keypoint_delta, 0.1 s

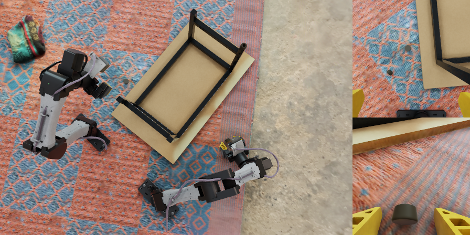R 247 1352 131, -40 47 79, 89 -1 45, 55. L -294 1069 344, 33 89 32, 72 -2 -70, 94. Camera 1366, 0 98 18, 100 0 0

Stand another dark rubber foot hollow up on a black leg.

R497489505498518486510519492 L500500500500500500500500500
